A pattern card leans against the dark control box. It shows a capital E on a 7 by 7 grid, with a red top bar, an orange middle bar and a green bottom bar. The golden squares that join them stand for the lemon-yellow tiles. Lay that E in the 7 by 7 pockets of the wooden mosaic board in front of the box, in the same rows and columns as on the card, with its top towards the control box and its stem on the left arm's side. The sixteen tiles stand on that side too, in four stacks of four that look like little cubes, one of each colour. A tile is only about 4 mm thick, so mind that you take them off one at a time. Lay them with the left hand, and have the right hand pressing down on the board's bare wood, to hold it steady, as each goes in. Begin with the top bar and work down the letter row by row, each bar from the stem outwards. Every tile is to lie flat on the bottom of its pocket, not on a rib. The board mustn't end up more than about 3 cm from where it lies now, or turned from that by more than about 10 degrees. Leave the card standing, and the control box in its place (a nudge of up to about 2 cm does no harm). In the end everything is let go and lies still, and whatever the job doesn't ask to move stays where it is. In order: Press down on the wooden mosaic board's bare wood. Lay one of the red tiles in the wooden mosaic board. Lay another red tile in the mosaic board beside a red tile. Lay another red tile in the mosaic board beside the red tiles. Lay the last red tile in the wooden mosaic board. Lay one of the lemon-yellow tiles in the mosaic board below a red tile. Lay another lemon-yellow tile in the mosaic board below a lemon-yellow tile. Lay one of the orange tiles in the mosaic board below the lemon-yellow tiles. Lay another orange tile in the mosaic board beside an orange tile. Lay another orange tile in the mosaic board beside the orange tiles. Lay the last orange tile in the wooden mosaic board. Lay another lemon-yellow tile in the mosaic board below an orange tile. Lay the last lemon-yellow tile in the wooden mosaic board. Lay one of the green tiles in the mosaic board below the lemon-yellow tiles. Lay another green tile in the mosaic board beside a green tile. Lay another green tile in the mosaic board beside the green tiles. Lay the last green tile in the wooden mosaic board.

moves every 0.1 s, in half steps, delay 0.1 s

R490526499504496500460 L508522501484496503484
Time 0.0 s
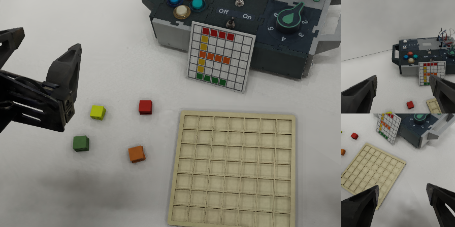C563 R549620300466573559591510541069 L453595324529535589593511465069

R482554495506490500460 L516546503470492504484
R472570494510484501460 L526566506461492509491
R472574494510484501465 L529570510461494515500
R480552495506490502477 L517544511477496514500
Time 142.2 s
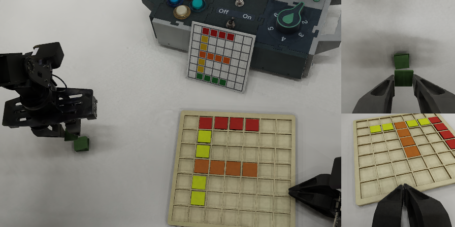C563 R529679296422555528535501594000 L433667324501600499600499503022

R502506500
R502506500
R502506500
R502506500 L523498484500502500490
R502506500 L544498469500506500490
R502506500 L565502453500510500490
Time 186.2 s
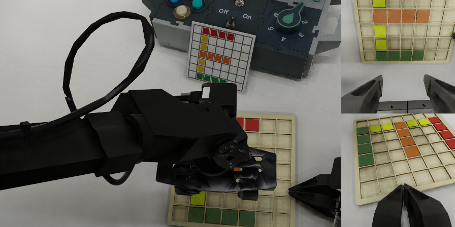C563 R529679297422555528534501594000 L499652291501600499599499486053

R510460495500500498540
R519440489500500500540
R525430486500500500530
R529430488500502500510
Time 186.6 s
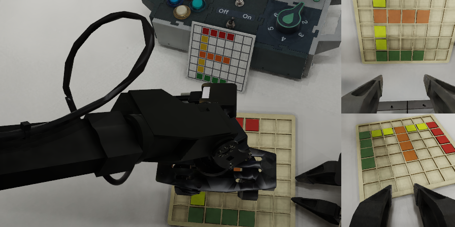C563 R531671296423557529535501594039 L499652291501600499599499486053

R517454487
R507478489
R501492492
R500496494
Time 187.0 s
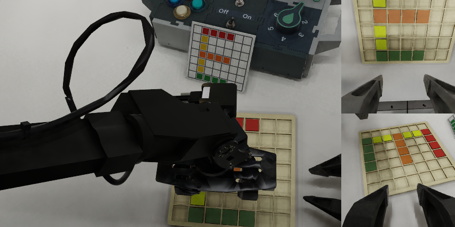C563 R534665296423557529535500594040 L499652291501600499599499486053

R498496494
R500496496
R500496498
hold
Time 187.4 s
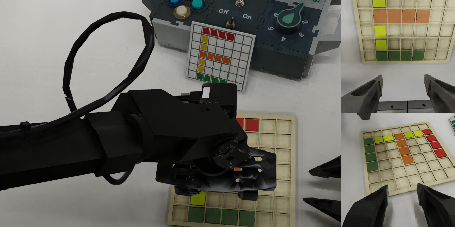C563 R534665295423557529535500594040 L499652291501600499599499486053

hold
hold
hold
hold
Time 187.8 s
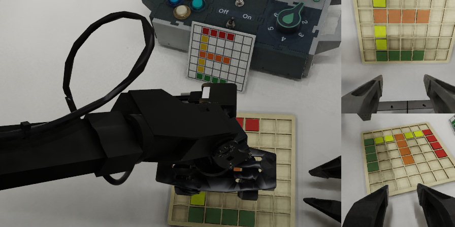C563 R534665295423556529535500594040 L499652291501600499599499486053

hold
hold
hold
hold
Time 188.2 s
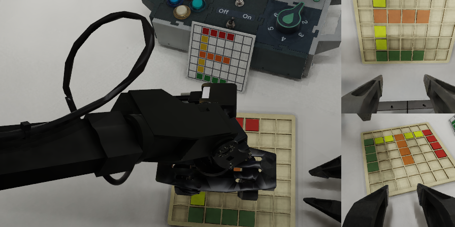C563 R534665295423556529535500594040 L499652291501600499599499486053

hold
hold
hold
hold
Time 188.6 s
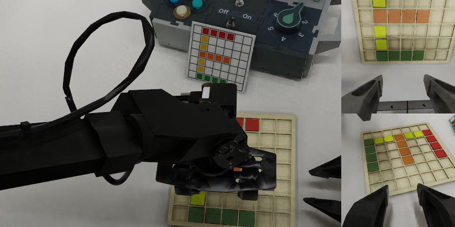C563 R534665295423556529535500594040 L499652291501600499599499486053

done
